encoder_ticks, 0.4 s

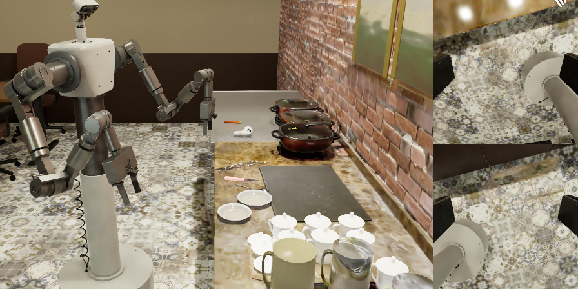R joints 121 -71 -83 -115 23 131 2, 399 -422 185, 28 1 -96, 1 -100 -1, 94. L joints -118 -89 106 -107 -12 135 -22, 472 416 187, -3 0 -100, 0 -100 0, 94. Torso joints 371. Base. Head 0 39. Camera 1062 -1754 922, -23 91 -34, 97 24 0
3420,1242,1108,736,2304,3535,2074,94,705,1039,3251,832,1908,3581,1800,94,371,0,0,2048,2048,2494

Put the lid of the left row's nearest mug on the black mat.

3420,1242,1108,736,2304,3535,2074,94,705,1039,3251,832,1908,3581,1800,94,371,19,2,2064,2048,2494
